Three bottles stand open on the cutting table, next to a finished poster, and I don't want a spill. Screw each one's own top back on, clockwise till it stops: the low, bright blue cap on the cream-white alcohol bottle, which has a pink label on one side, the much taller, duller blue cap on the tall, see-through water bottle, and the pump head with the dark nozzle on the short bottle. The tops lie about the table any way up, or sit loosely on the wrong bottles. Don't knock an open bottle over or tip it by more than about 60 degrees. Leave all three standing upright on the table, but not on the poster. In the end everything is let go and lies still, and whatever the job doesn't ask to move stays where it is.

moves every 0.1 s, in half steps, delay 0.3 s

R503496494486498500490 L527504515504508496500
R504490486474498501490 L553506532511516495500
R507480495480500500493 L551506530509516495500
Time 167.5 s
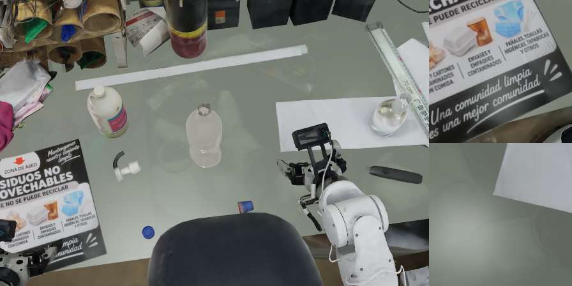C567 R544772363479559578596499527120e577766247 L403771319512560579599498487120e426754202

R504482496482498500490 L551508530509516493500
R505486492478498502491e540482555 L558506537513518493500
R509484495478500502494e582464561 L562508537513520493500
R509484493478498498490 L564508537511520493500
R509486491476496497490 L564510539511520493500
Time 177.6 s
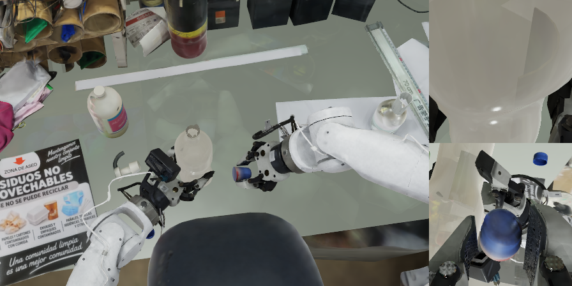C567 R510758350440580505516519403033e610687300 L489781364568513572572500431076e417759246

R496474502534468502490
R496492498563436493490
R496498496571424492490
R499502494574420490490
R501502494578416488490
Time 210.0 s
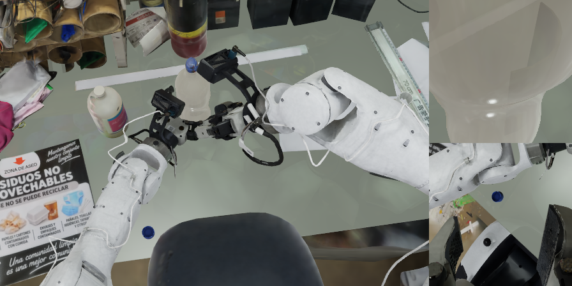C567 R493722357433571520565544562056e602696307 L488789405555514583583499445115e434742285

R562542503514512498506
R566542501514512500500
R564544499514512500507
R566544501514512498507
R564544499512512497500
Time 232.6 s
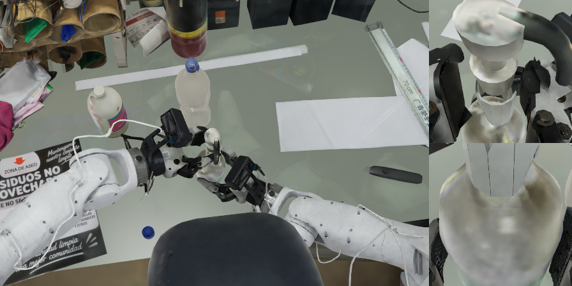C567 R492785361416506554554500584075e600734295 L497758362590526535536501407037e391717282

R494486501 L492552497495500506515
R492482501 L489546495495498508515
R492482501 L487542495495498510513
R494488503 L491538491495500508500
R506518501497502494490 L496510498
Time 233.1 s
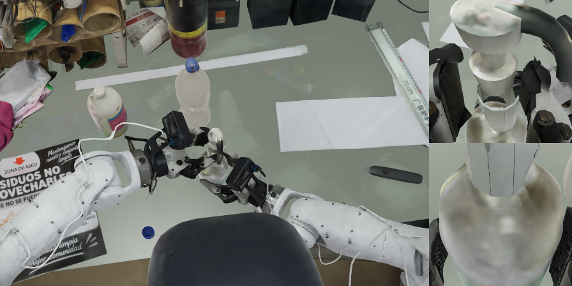C567 R493788361417508555555500584075e600735295 L498761363591523536536501407042e394720283

R512524499495502493490
R508516499
R504510498 L477496491
R502508498 L454490481
R511504511511504489490 L456484483495492510500
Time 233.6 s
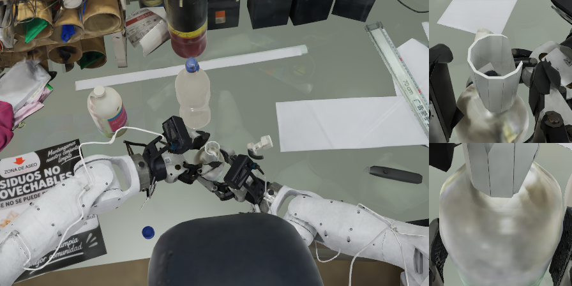C567 R492784361416505554554500584075e600734295 L497766362589527536537501407050e393720282

R519500524524506481490 L473480487490484517500e467482472
R525494531529508475490 L497468492488482519500e480484484
R525490533529508475490 L504468496486480519500
R523486529531506475490 L509470495488480521500
R521486526531506475490 L508468497487480523500
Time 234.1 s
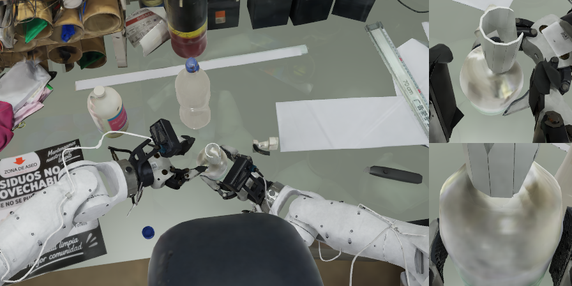C567 R494786364419508558556486581075e601733296 L488764359583538540544499410050e387716277

R523484527529508477490 L510470497487480523500
R521480524529508477490 L512468497488480521500
R512486515518504486490 L510476497493490511500
R511484513518504486490e506498497 L510476499495490513500
R518480518526506479490e508494497 L504480500488482521500
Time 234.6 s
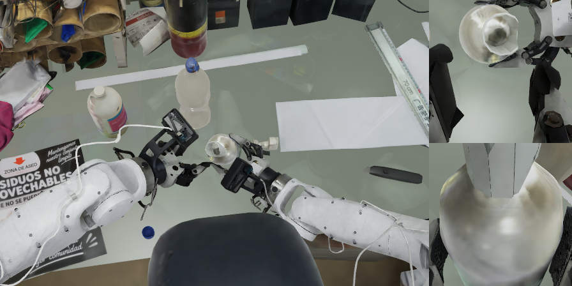C567 R501784371425509566555453569075e602730297 L488760358564559549562497422050e387711280

R518478518522506484490 L512478497484478502512
R509484511513504489490 L508484501483476486512e510520503
R505488507511502491490 L502496500482474480508e505532492
R505488507511502493490 L504500498482476480500
R507488509511502493490 L502500498482476480500
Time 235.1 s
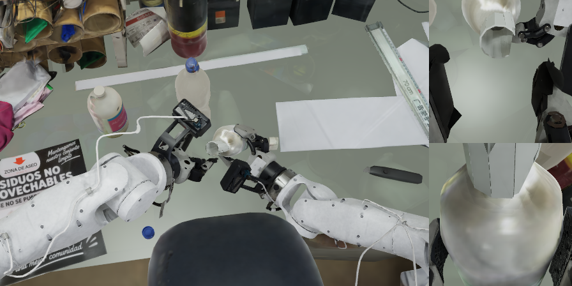C567 R504781375429508570549434557075e603728297 L490755357551570550574494433057e391709285

R505490507509502493490 L502498500484480482500
R504492504504502496490 L504498500469460468500
R502494502 L502496500453436453500
R500494502 L502498500469458468500
R502496502 L504500498493490489500e509526491
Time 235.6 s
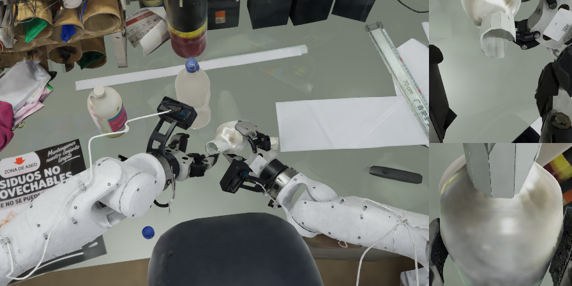C567 R506780377431507572546427551075e603727298 L490755356552569550584469455061e392715283

R500496502 Le504510496
R500496502
R500496502
hold
hold
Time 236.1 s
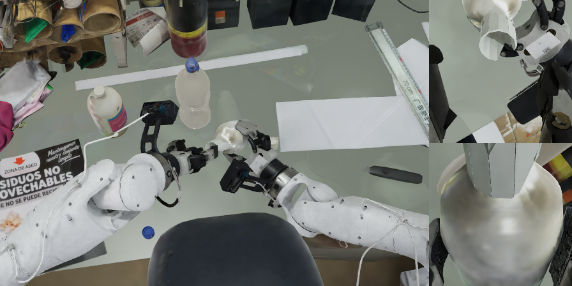C567 R506779377431507572546427551075e603727298 L491755356552569551584449482061e394723281

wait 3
L485482486
L473464473
L453458473505502509500
L442460476510506515500
L449468486513506513500
R494500485489498509490 L449478490516508518500
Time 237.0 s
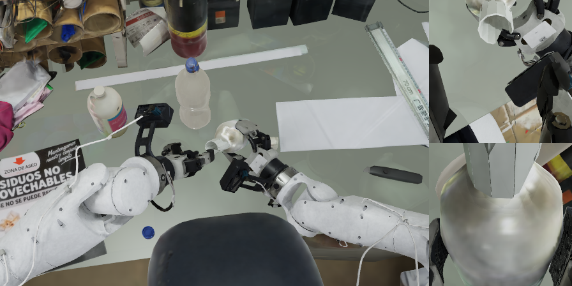C567 R506779377431507572546427551075e603727298 L488750352552569550584450481061e391721279

R489498473478496520490 L439484491517512524500
R484500466473496527490 L432486493519514526505
R486502466471496527490 L432486495521512526505
R484502466471496525490 L433486491521512526505
R486498466471496525490 L433486491521512526500
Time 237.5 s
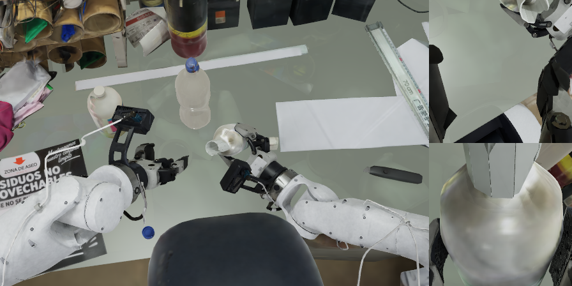C567 R504778374429507570551437558075e605727297 L474744349545570555589467468062e381712272

R490500479482498516490 L458492495512506515500
R492502481484498514490 L464494494509506513500e487494472
R490502479482498518490 L460492494512508517500e485492468
R490500477482498516490 L460494496510506515500
R490500477480498516490 L480498496503504506500
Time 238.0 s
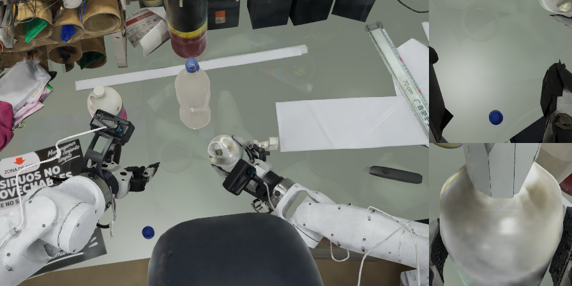C567 R501777366426508567559461571075e606729294 L460741348538569562589491456067e374704262

R490500477480496518490 L492500499
R490500479484496516490e504516484
R495502487491500509490e504514486
R497502490491500509490
R495502487489498509490
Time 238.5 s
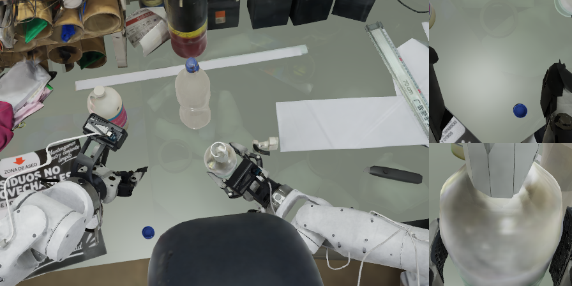C567 R498776361423507564562482577075e607730292 L454741347535568564588500452067e372703258

R495502487489498509490
R495500487489500509490
R495500487489500509490
R493500487491498509490
R497500492495498506490
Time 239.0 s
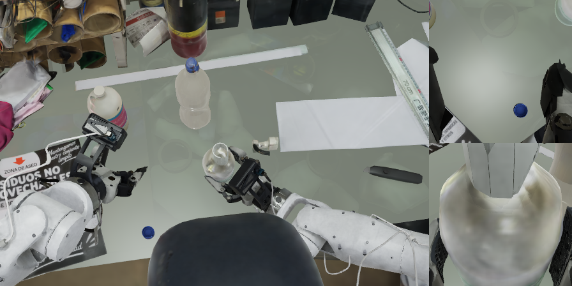C567 R497776359422507562562493578075e608732290 L454741347535568564588500452067e372703258

hold
hold
hold
R476512501
R453524505
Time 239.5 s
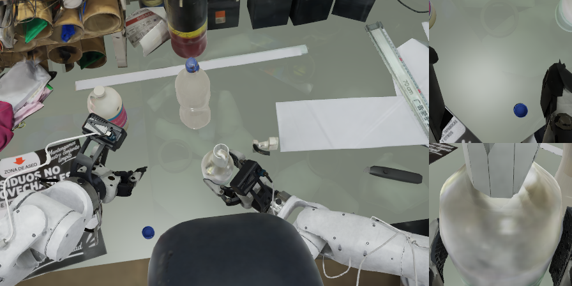C567 R496776357421506562562499579075e607733290 L454741347535569564588500452067e372703257

R435532505
R431536505
R450528501
R452528501
R443534506
R454526501
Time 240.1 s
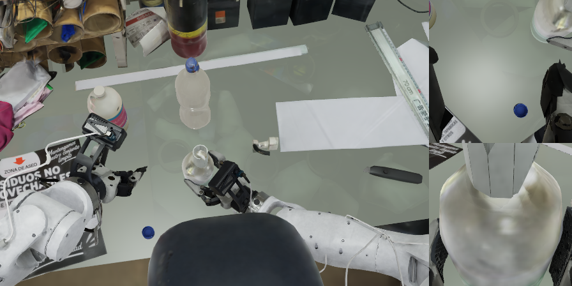C567 R484781358421506562562500579075e598739293 L454741347535568564588500452067e372703257

R476530497
R492540501
R494538497
R494526495e487518489
R496518498e493514489
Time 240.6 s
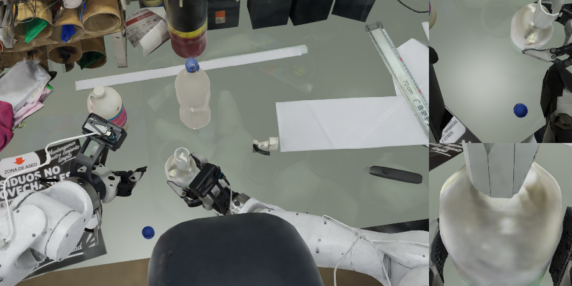C567 R475788360422506562562499579075e589744295 L454741347535568564588500452067e372703257

R498516498
R500508500500500500540 L502528498511506493511
R498504500500500500540 L505558494520512486511
R498504498498500500536 L500562484507506491508
R518500482498500500516 L500562482505506490512
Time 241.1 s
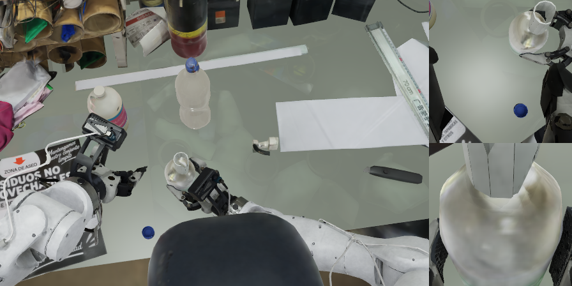C567 R475793359421506562562499579077e586746294 L454740348536566566587500451068e372703257

R540494466 L505562489518512486511
R539498470 L498570484509510489507
R542496466499498494500 L498570484507508491512
R552492461499496492500 L501564488513510487511
R554492466499498492500 L502570484509510487507
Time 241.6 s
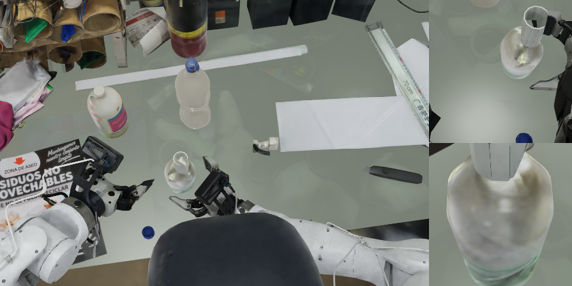C567 R479791356422506562562500578115e591745292 L455753347550551571582499443086e370706248

R544492487496496481500 L502574484513510487512
R536492500493492471500 L504578486518512484511
R525488509498494478500e530468499 L502572486509510489507e515546496
R519488512498494478492e520474500 L500570486509510489511e518552498
R519496514493492473492 L503566490518512484511
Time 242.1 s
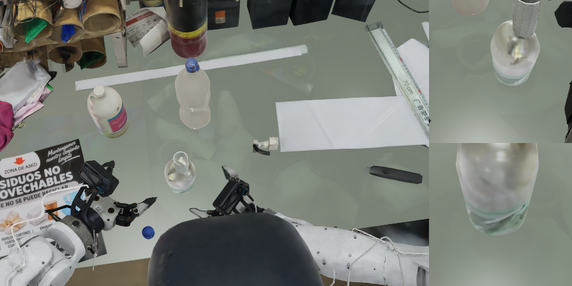C567 R490790350421517559560496580115e603738289 L456766345562533572576499435103e371711246

R518490518498494480494 L499566490511508489507
R518486522498496478488 L512566499509506491500
R520494518495494471489 L525564509513510487500
R514488518498494480493 L524560505509508491500
R518490520497494475488 L526540517
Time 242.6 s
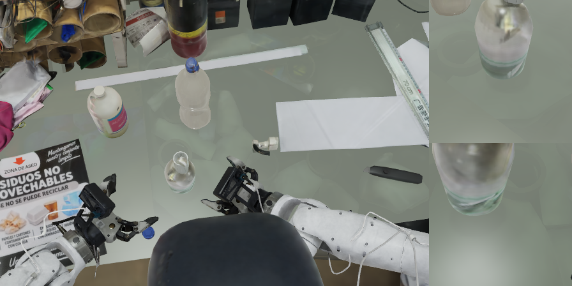C567 R496788353424535554553487584105e608730291 L457781344571516569570500428117e376723247

R524496519494492467489 L537520528
R525486529494490465487 L530508519
R525488529494490465492 L511504507
R525490531496492465495 L502504500
R525492529496492465500
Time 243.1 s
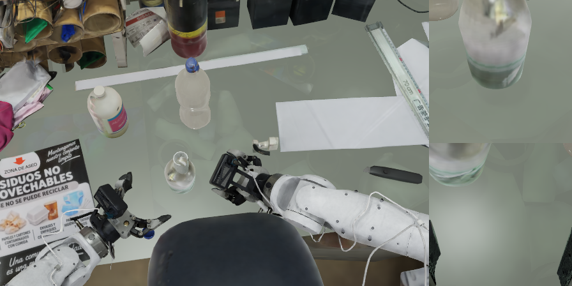C567 R501787357432556547543479588086e608723295 L464790348574508566567500425117e384733253

R523496527494492463500
R525500529494492463500
R523504529494490465500e464490532
R525506529494492465500e460492532
R525508529494492465500
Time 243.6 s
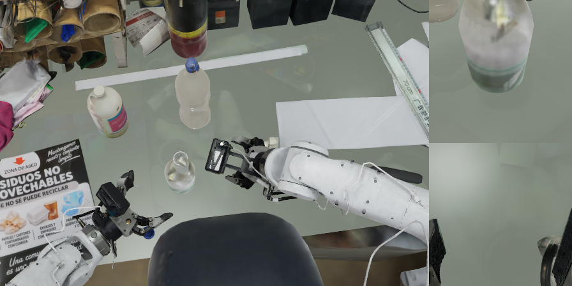C567 R508786363451578538528473592080e603717302 L465790349574508566567501425117e384734254

R525510529494492463500
R527516527494492463500
R523518527494492463500
R514512518496496479500
R513510513496496481494
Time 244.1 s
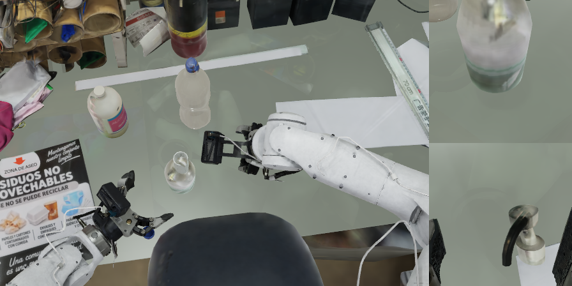C567 R515788370476592529511472596080e593714310 L465790349574509566567501425117e384734254

R521514514494494477494
R516514516496494477500
R511508511498498486500
R509506507497498488495
R509506507497498488495
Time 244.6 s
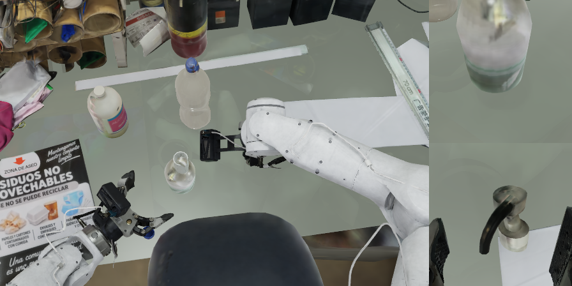C567 R519791374494597525500475597074e583712315 L465790349574509566567501425117e385734254

R509508507497498488500
R509508507497498488500
R511508509499498488500
R511508509499496488500
R509504507499498492500
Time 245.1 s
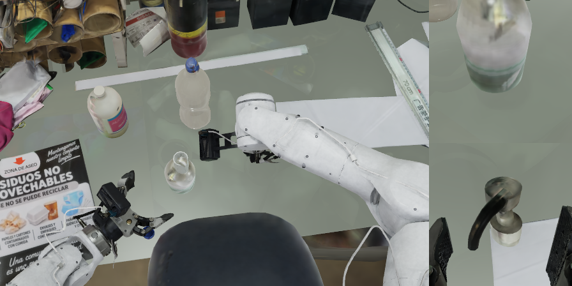C567 R521792376504597522495478597070e577712317 L465790349574509566567501425117e385734254

R506502503
R504500500e496488504
Re496488504
hold
hold
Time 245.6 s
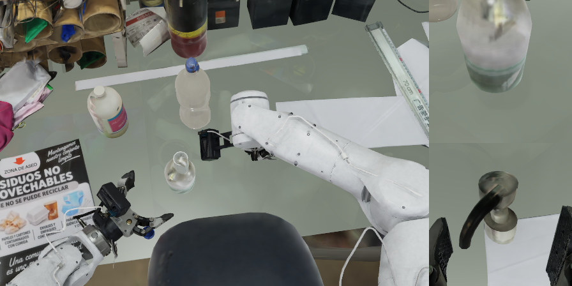C567 R522793377509597522493479597070e574712318 L465790349574509566567501425117e385734254

hold
hold
hold
hold
hold
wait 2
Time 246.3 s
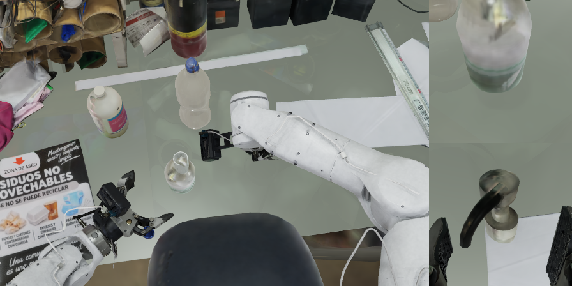C567 R523793377510597522492479597070e575710318 L465790349574509566567501425117e385735255

R520498502498494514507 L520508520
R542496503499488528507 L540516539
R566494507499488530512 L551520550
R560494505499488530508 L547520549
R540494502500492522505 L534514536
R532512501498494516500 L529510529
R522526502498492518500 L527510529
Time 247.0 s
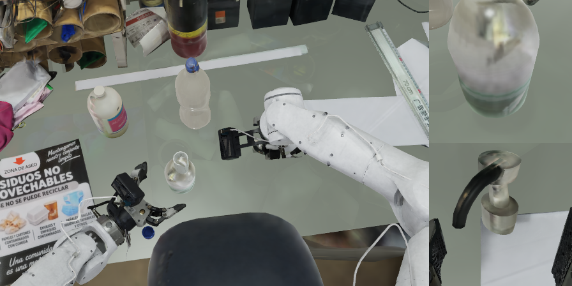C567 R530793378490597521488478597080e587710314 L473793356574508566566501425117e391739260

R522524502499496510500 L520504520
R514524504498500502489 L505502509
R496524504498500500489 L498502502e503506494
R496526504500500500493e485498508
R498518502e491492507
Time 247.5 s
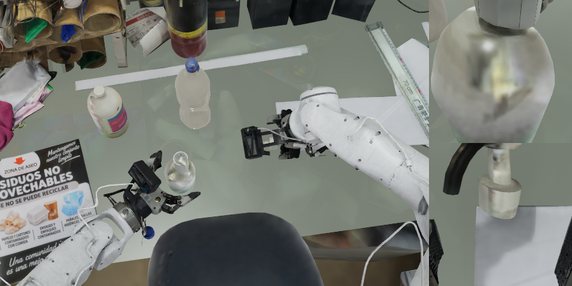C567 R536796379476595519485477596081e596711310 L480795363574508566566501425117e398742266

R504514502500500498489
R500510504500502498489
R498514502500500500492
R500516500
R502516500
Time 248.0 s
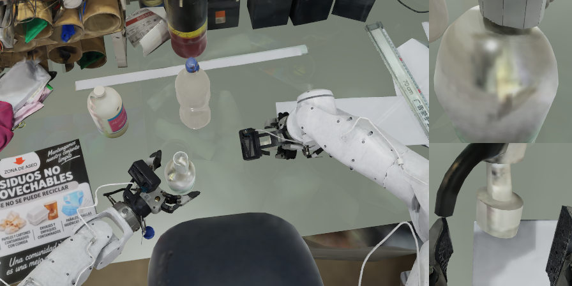C567 R535800380475595519486477596066e593711311 L479795363574509566566501425117e399743265

R500516500e489494507
R500512500e489492507
R504504500
hold
hold
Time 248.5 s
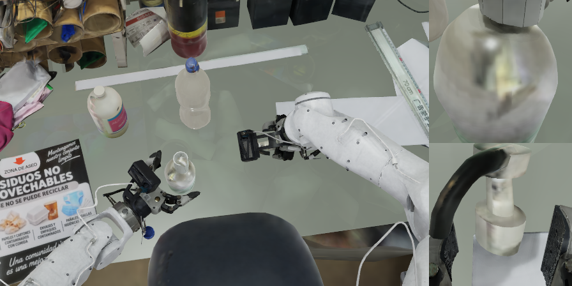C567 R535803380475595519485477596062e591712312 L479795363574509566567501425117e399743265

hold
R500500500500500500460 L500500500500500500460
R500500500500500500460 L500500500500500500460
R500500500500500500460 L500500500500500500460
R500500500500500500463 L500500500500500500460
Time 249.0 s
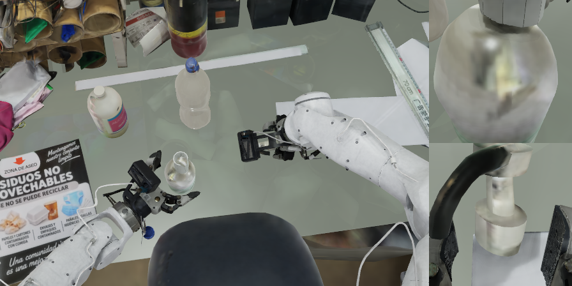C567 R535804380475595519485477596056e591711313 L479795363574509566567501425111e399743265

R500500500500500500463 L500500500500500500460
R500500500500500500463 L500500500500500500460
L500500500500500500460
R498474500 L500478500
R498450498 L500458500
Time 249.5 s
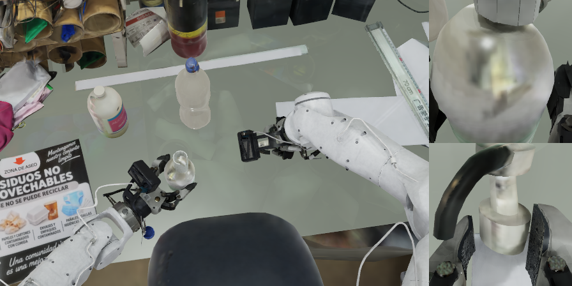C567 R535804380475595519485477596037e591711312 L479795363574509566566501425076e398743265

R479438488499502512490 L492454499502492498490
R462442476498506522490 L488464501502484498490
R463454472498504520490 L488478497500486498490
R463456470496504522490 L496488496500494498490
R457454467495506526490 L498494500
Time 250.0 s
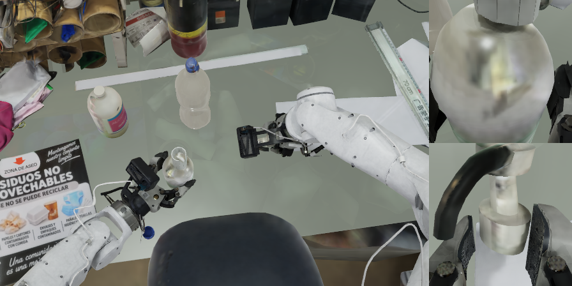C567 R532795378471594518488478597037e594708311 L478789363572509569569501428076e395741263

R461458470498506522490
R459458467498504522490
R456454465497504526490 L500496502
R459458469497504524490
R461460466496504522490
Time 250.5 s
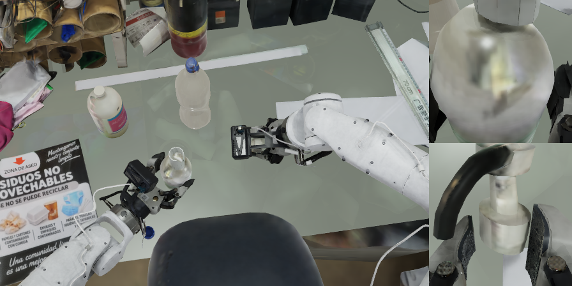C567 R522785370454587517497480598037e601706307 L478788362569509572572501431076e394741261

R458458463495506524490
R460460465495506524490
R460462463495504524490
R458458463495504524490
R460462465496504522490
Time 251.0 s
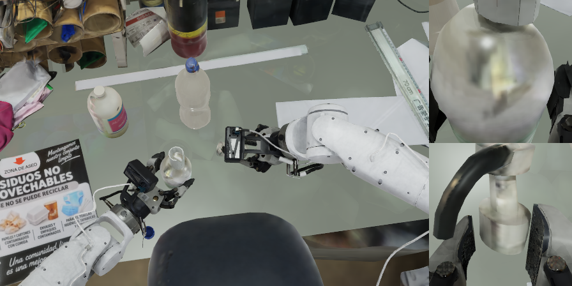C567 R511774362437576517506483598037e606706303 L478788362569508572573500431076e394741261

R460460465495504524490e514518483
R458458463495506526490e514520481
R461462466495506524490
R460462463496504522490
R461462466496504522490
